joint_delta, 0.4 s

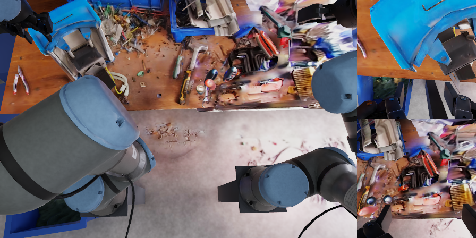R joints -73 -53 -111 -78 83 15, 368 -334 483, 48 2 -88, 0 -100 -2, 88. L joints -55 -87 -102 -81 90 30, 454 434 327, 0 0 -100, 7 -100 0, 54. Camera -37 10 985, 31 0 -95, -2 -100 -1

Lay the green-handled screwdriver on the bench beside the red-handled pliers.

L355533471498499422494
